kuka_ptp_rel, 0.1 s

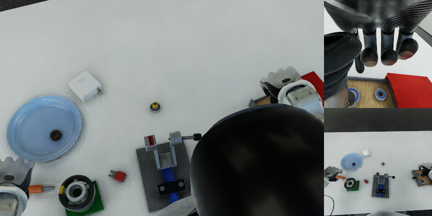R joints -2 -54 16 -18 -60 23 45, 283 -259 61, -2 -8 -100, -99 15 1, 31, tips -6 -69 136, -7 -113 134, 5 -76 88, 19 -80 85, 30 -85 75. L joints 14 42 20 -4 66 -29 -29, 247 310 40, 3 17 -99, 98 -19 0, 38, tips -4 71 136, -5 123 135, 7 79 84, 22 81 85, 36 82 77. Camera -32 94 714, 48 -14 -86, -27 -96 0

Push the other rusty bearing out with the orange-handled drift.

R: GRIP(34.2)
L: PTP_REL {A1 -0.01, A2 -0.16, A3 -0.29, A4 0.31, A5 0.42, A6 0.11, A7 0.48}
L: GRIP(35.4)
